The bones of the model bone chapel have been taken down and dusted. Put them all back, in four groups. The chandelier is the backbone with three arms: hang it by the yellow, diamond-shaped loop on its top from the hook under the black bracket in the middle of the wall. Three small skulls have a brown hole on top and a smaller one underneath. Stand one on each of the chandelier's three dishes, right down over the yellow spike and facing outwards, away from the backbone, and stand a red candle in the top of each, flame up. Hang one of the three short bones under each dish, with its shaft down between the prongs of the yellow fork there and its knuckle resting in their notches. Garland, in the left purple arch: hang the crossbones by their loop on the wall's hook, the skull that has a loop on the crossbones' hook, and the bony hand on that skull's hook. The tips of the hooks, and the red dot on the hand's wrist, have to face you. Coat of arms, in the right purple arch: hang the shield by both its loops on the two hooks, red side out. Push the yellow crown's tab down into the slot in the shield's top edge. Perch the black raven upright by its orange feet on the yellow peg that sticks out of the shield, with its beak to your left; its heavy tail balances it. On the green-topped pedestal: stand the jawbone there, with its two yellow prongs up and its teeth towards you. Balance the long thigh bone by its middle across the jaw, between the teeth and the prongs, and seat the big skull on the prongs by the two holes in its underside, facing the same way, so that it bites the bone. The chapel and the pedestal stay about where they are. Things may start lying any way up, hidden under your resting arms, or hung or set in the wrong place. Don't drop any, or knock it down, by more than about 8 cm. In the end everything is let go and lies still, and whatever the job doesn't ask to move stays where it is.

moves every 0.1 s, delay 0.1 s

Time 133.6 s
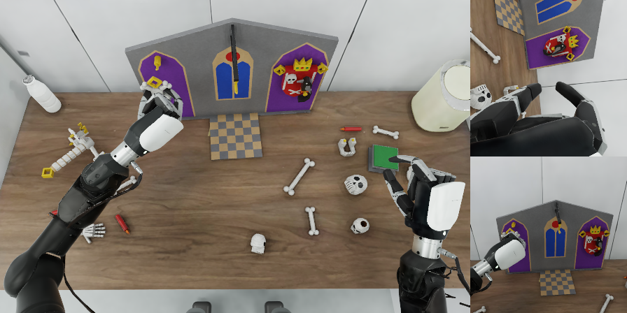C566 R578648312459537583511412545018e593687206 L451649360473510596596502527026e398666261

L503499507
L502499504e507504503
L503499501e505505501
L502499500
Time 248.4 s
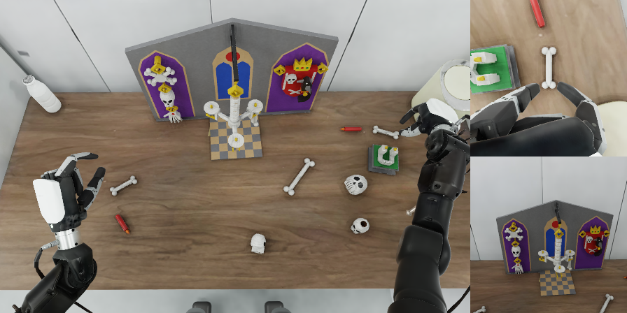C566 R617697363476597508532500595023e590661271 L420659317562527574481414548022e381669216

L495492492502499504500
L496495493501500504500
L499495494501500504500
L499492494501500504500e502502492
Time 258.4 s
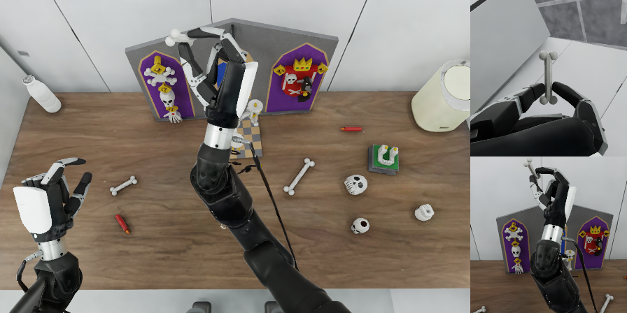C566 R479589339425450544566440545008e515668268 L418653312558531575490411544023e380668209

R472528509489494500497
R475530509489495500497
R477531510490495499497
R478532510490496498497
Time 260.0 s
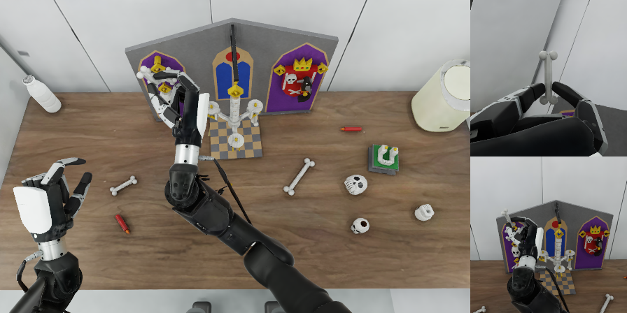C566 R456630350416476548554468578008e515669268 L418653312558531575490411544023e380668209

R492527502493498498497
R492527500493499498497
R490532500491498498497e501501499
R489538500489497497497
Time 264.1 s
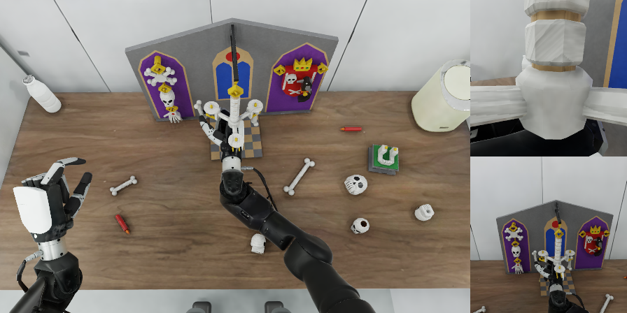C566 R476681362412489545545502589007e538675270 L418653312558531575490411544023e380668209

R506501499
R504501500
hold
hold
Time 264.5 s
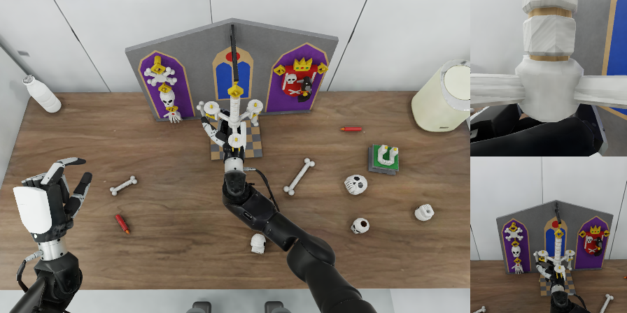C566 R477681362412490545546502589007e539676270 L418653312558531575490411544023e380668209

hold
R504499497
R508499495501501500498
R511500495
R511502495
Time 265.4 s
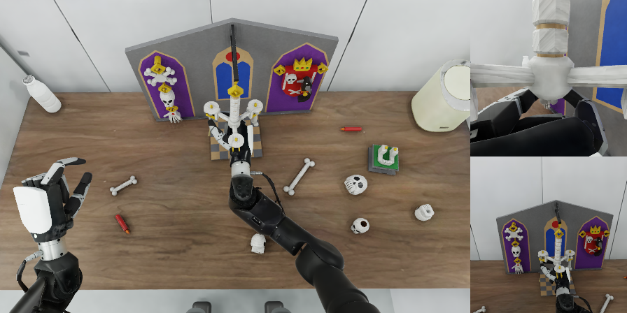C566 R483681359412489546546502589007e545679268 L418653312558531575490411544023e380668209

R507501497
R505503498
R503505498
R503507498499500498498
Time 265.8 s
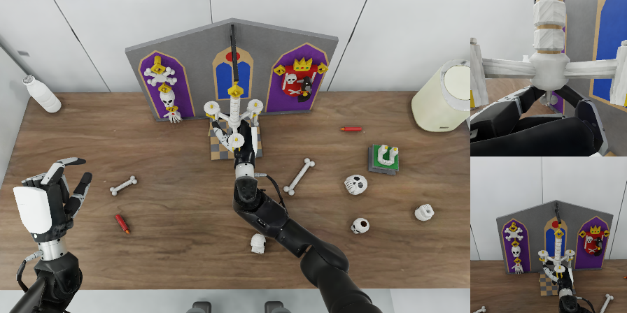C566 R485682358412489547547503588007e547680267 L418653312558531575490411544023e380668209

R503507498499500496498
R502505499499500497498
hold
hold
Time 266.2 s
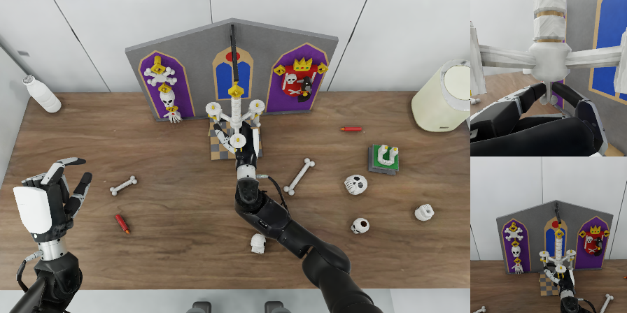C566 R486684358412492547547503588007e548680267 L418653312558531575490411544023e380668209

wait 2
R500500500500500499527 L505511509494501502500
R500500500500500499527 L510522517489502505500
R500500500501500500516 L510518515491502504500
R506499494501500500506 L510518516491502505500e507509512
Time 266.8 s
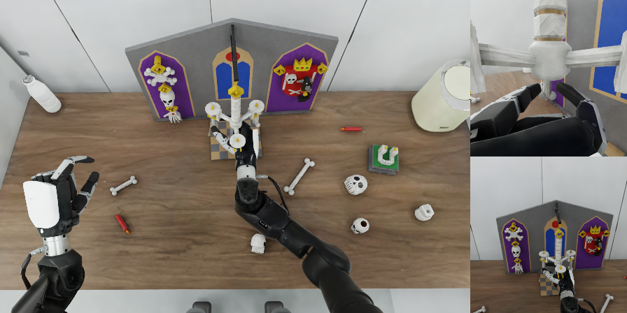C566 R486684358412492547547502588021e549680266 L421659315559540570494415553023e381669212

R511499488 L512523519488503507500e514518511
R512500488 L509521518489502504500
R516500485 L508520519489501504500
R519499482 L509523521486501507500
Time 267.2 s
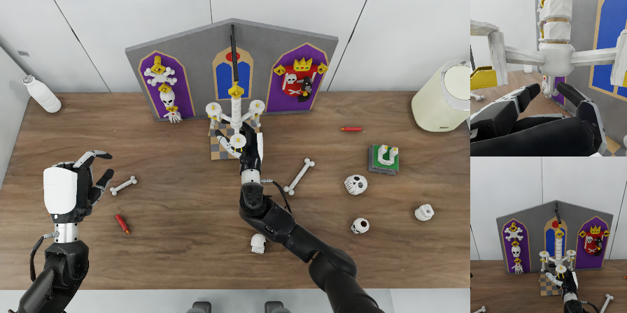C566 R489683354412492547547502588022e553682264 L425668321557557560505425566023e385674216

R516500485 L507516517490500504500e525524514
R523505487501501496500 L504510515492499503500e523520514
R529507487503501493500 L503512514490498504500
R535508486503502491500 L503514515489498504500
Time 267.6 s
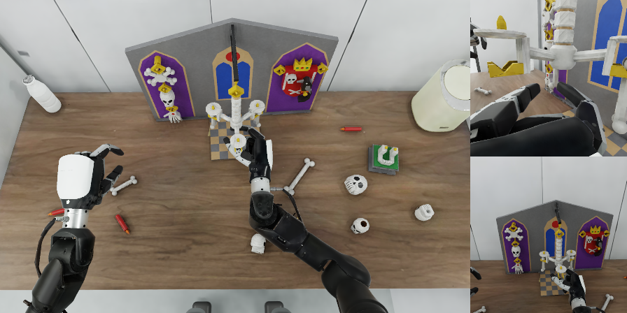C566 R497684348412495547547498588022e562685259 L427676326551570549511438578023e393681221

R538508487503503490500e530505481 L501511515490497504500
R538506487504503490500e529504480 L497510514490496505500
R538506487504503490500 L497510513490495504500
R541503488504504490500 L495509511490493503500e528513521
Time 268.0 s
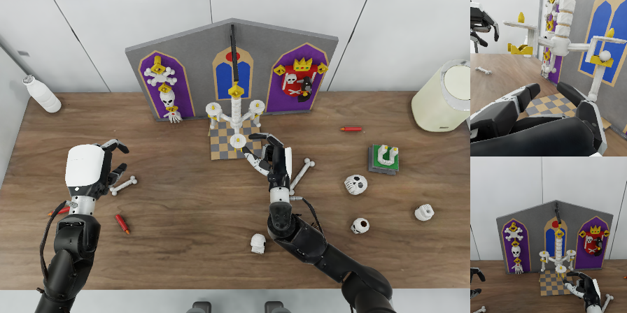C566 R510686343413505550549486586022e573685253 L426682331542581540512451587023e400685228

R541499488505504490500 L493509509490492502500e529513520
R540498487505504490500 L493508508491492501500
R525499491503502493500 L497504506495496500500
R524497490503502493500e516500484 L496504504495495501500
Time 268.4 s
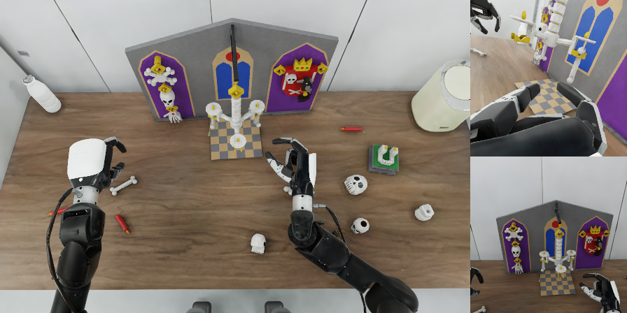C566 R525685339417512555551475582022e583684248 L424685333536587534505462593023e409689234

R528493488505503491500e518500480 L491508502493492502500e523507513
R536492486505504491500 L491511502491490501500e526508515
R539490486506504490500 L492512500491490499500
R538487486507504489500 L493511499492490499500
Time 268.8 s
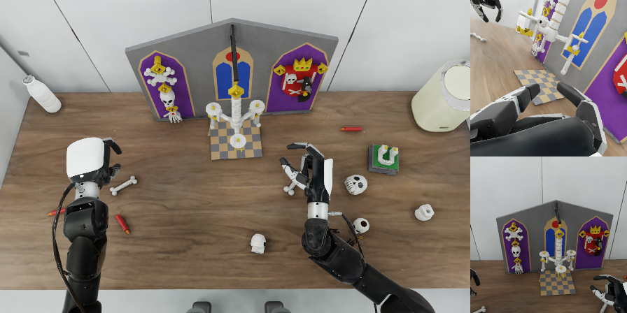C566 R535682334421518558549462579022e591683241 L419690333528592527494473596023e415691238

R536485486507504489500e523493478 L491511498492490500500e523505512
R534484486507504489500e521494476 L493513496492490499500
R533483485506504490500 L495514495492490498500
R532483485506504490500 L495514494492491499500
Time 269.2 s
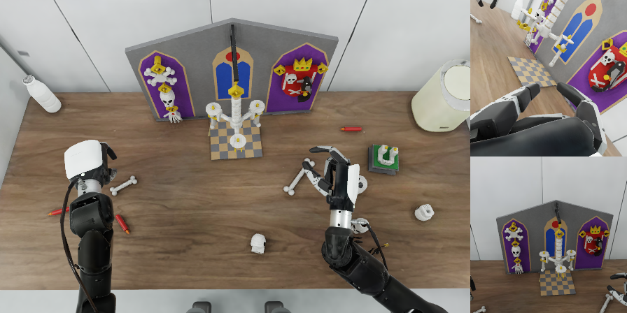C566 R547676328427524564546448572022e600679234 L415695330524595521480484597023e423692242

R531479485508504489500 L496513495493492499500e528505507
R530477485508504488500e518489477 L498511495495493499500e531505507
R527479486507504489500e514492477 L501510496496495498500
R527479486506504490500 L502507498497497498500
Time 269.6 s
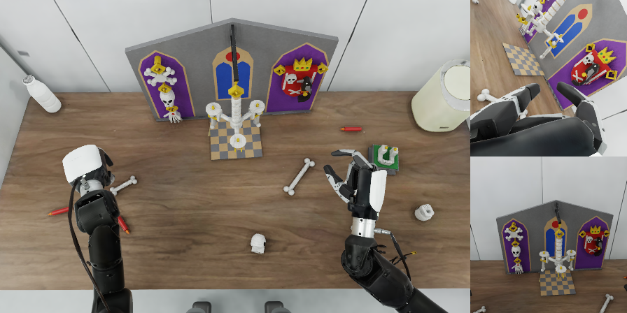C566 R557667323434527570540433563022e608674228 L413699328522596516471491595024e430694244

R527478485507504488500 L500502500e519501505
R523479488506503489500 Le522502505
R524478489506503488500e513488480 L502500501
R523478489506503486500e510490478 L502499502
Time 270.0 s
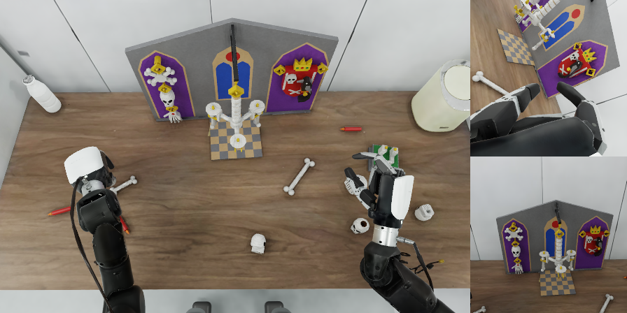C566 R565659318442531575530423556022e614669221 L413700327523596514470494595024e436694245

R522482490505504490500 L500498501e517500504
R519487492504504491500 Le523500505
R515488493504503491500 L502500501
R513488495503503491500
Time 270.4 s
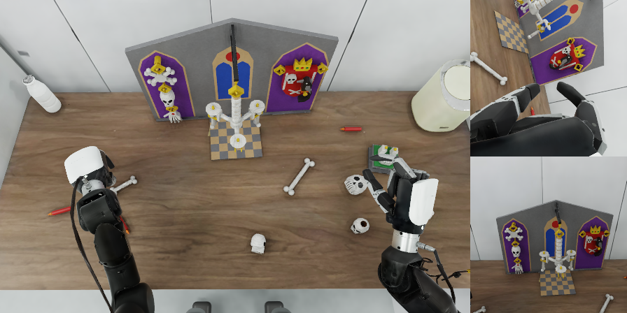C566 R572653314449534579521416549022e617665216 L414700328523596514469493595024e441694246

R511490496502502493500e502498489 Le518499504
R508492497502501495500e498503489 Le522498505
R508494497502502497500
R507495498501502497500
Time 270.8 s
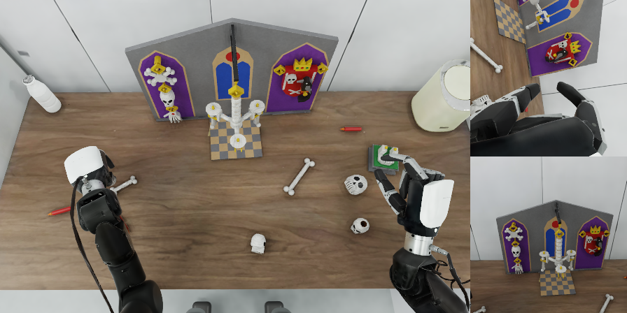C566 R575650313454535582515413546022e618663213 L414700328523596515469493595024e445694247

R506495499501502497500
R507494499501502496500e499501494
R507494498501501496500e498503492 Le512499503
R505496499 Le512498503
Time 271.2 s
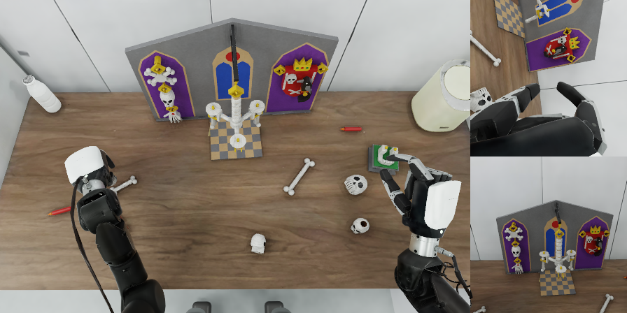C566 R578649313458537583512412545022e618663211 L413700328522596514469493595024e446694247

R502498499
hold
hold
hold
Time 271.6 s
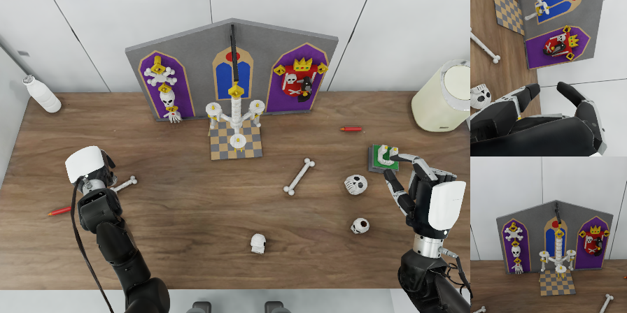C566 R578648313459537583512412545022e618663210 L413700328523596514469493595024e448693248

hold
hold
hold
hold
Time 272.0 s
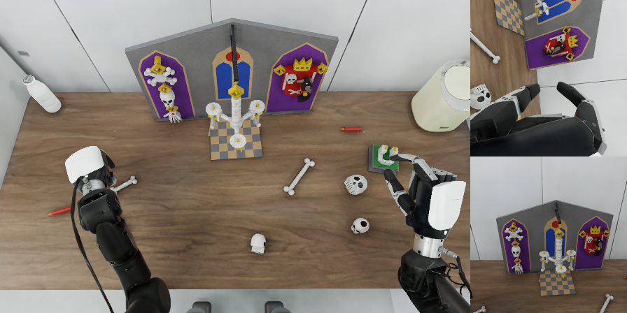C566 R578648313458537583512412545022e618663210 L413700328523596514469493595024e449694247

L506507496
L510513493
L510513492500501500500
L509514492
L508511493
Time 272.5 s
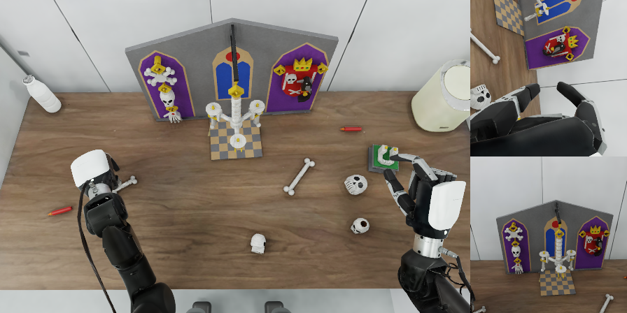C566 R578648313458537583512412545022e618663210 L416703326522596515470492595024e452695245

L509511493
L507509494
L506508495
L505507496
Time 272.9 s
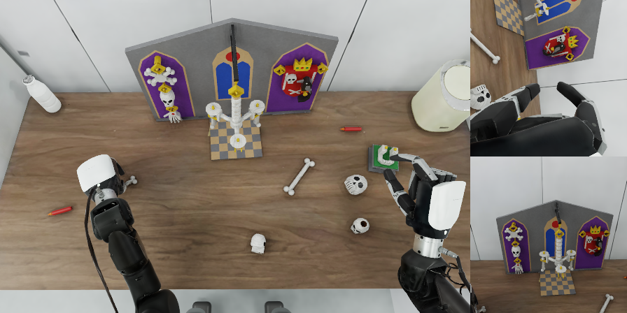C566 R578648313458537583512412545022e618663210 L419706325522596515470492595024e454696241

L506508495
L506508495
L504507496
L502504497
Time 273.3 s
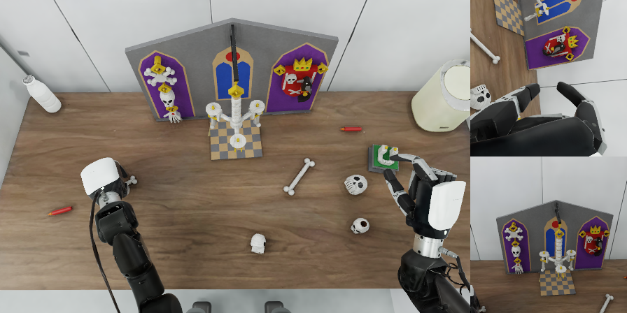C566 R578648313458537583512412545022e618663210 L420708323522596515470492595024e456696240

L501503498
L501503498
L501502498
L501502498
L501502499
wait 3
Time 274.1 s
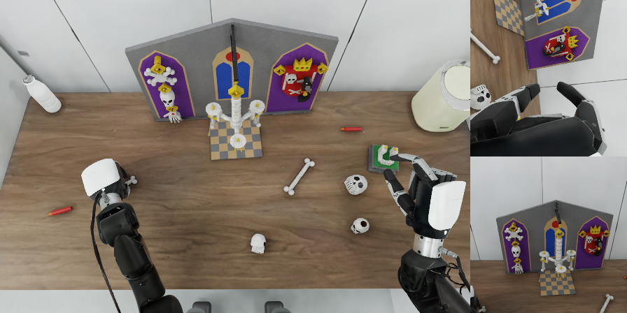C566 R578648313458537583512412545022e618663210 L421708323522596516470491595024e456696239

L500500500500500500473
L500500500500500500473
L500500500500500500494
hold
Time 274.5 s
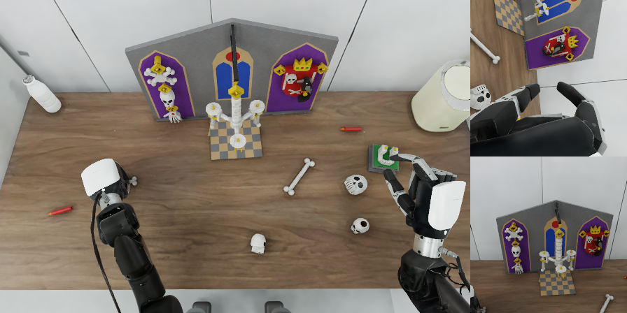C566 R578648313458537583512412545022e618663210 L421707323522596516470491595000e456696239

hold
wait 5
L500501500500500500520
L500501500500500500520
L500501500500500500514
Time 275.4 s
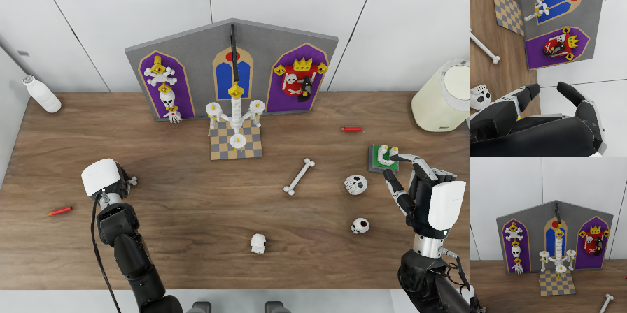C566 R578648313458537583512412545022e618663210 L421708323522596516470491595012e456696239

L500499500500500500505
L500498500
L500498500
L499498500
L500500500
L500502500
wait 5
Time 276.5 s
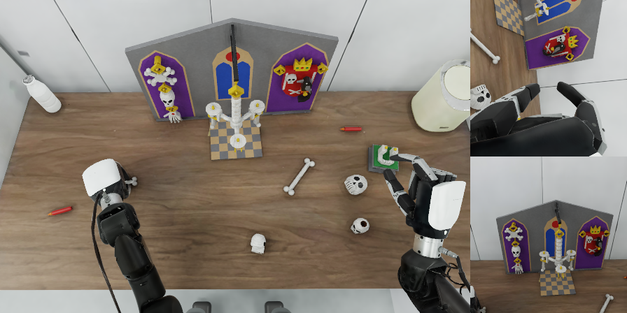C566 R578648313458537583512412545022e618663210 L421708323522596515470492595013e456696239

hold
L500501500499500500483
L500502500499500500483
hold
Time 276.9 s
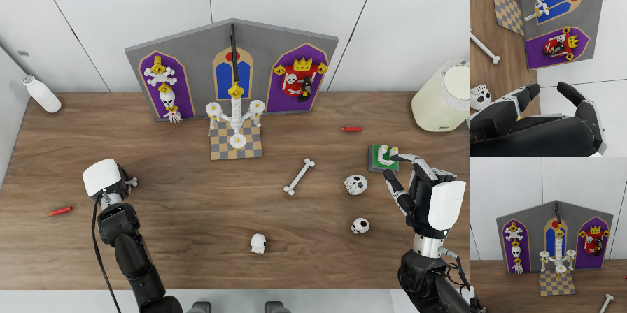C566 R578648313458537583512412545022e618663210 L421708323522596515470492595008e456696239

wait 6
L500485500
L499470500501500500498
L501469498505503507498
L501473496509506514498
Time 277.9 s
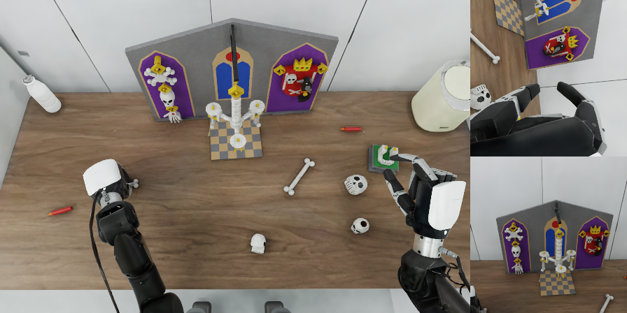C566 R578648313458537583512412545022e618663210 L422704322521597513471493595008e456696238

L508484492509510516498
L510494488507510517498
L514495488507511517498e487510461
L517494488507512516498e483509461
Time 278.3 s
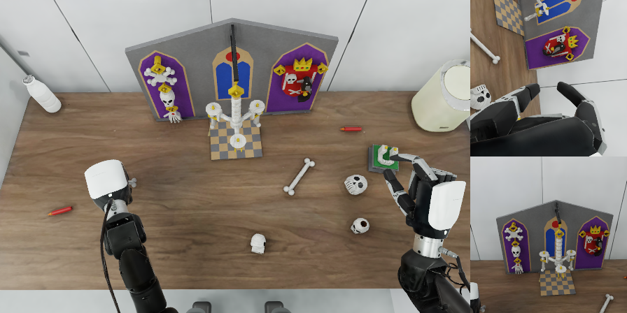C566 R578648313458537583512412545022e618663210 L425700320502598522486478597008e455699230

L520492489507514516498
L520491490507514515498
L523491491507514515498
L525490492507515515498
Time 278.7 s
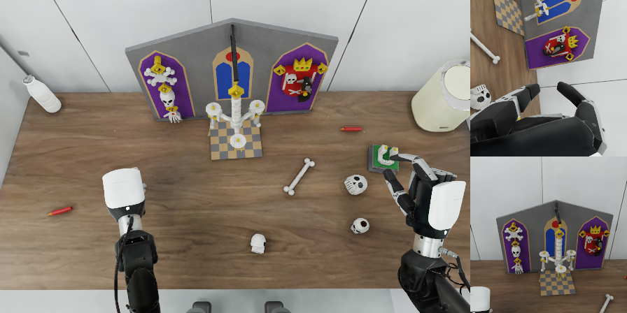C566 R578648313458537583512412545022e618663210 L432698317487594531509469595008e450701218

L528489493507516514498e483501477
L528489494507516513498
L528488496507516513498
L529489496507516513498
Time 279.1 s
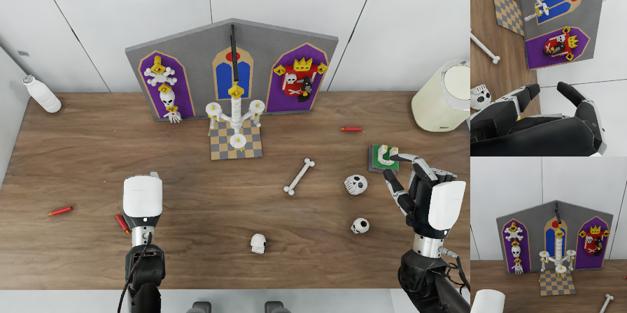C566 R578648312458537583512412545023e618663210 L442695315478588542533466588008e445701211

L531490497507516513498
L532491497507516513498
L532491498507517513498
L532490499507517512498e474498503
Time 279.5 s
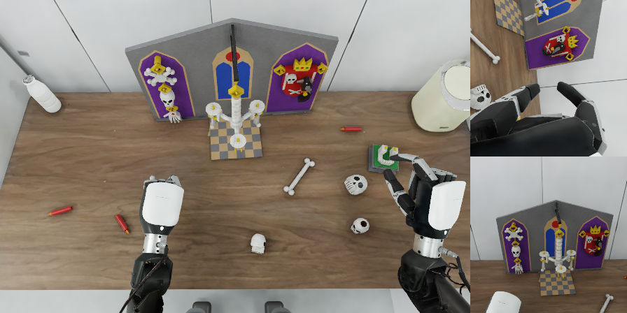C566 R578648312458537583512412545023e618663210 L453692314474579555556466576008e439701208

L531490500507517513498e472497508
L531489501508517513498
L532487502508517513498
L532488502508516513498
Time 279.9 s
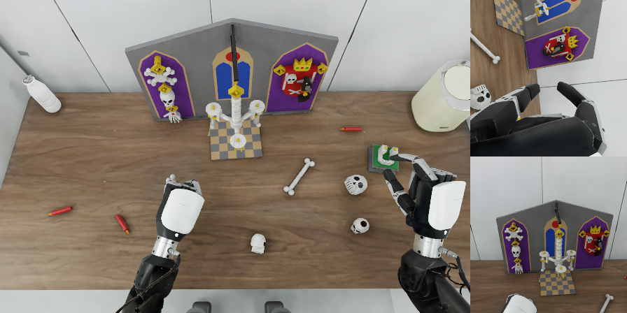C566 R578648312458537583512412545023e618663210 L464691314473570566575472560008e431700211

L532487503508516513498
L531487503508517512498e472492528
L531486503509517512498e470490532
L530485504510517513498
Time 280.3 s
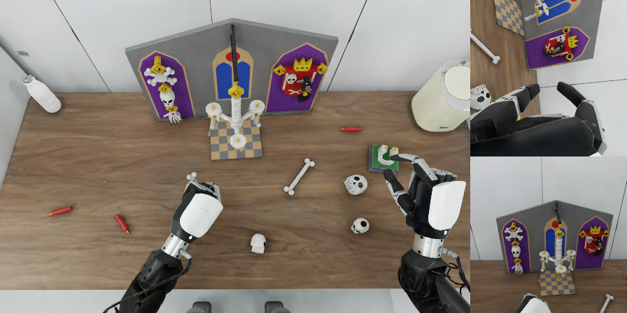C566 R578648312458537583512412545023e618663210 L475688315477560576589482541008e424698218

L531484504509516514498
L531484505509516514498
L531483505509516513498e480482544
L531483505509516513498e478478548
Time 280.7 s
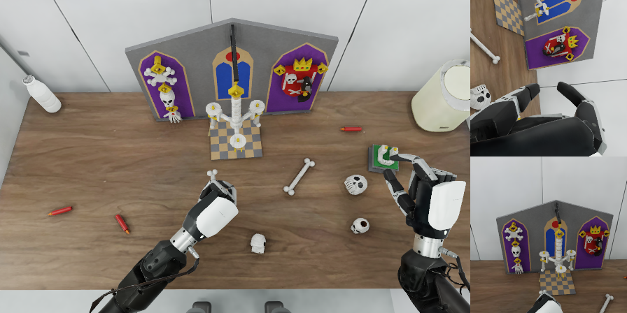C566 R578648312458537583512412545023e618663210 L486685317484549586598495521008e418694231

L530483505509516514498
L530482504509515514498
L520486502507510509498
L517487505506509507498e489476536
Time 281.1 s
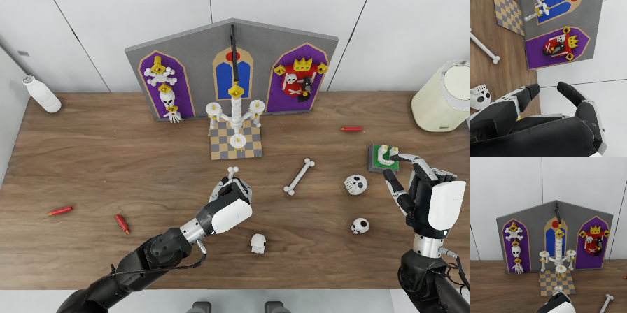C566 R578648312458537583512412545023e618663210 L496681318491538592599510505008e413687245

L516490508505509507498e488472540
L514489510506508508498
L508488511505505504498
L504492510502503501498
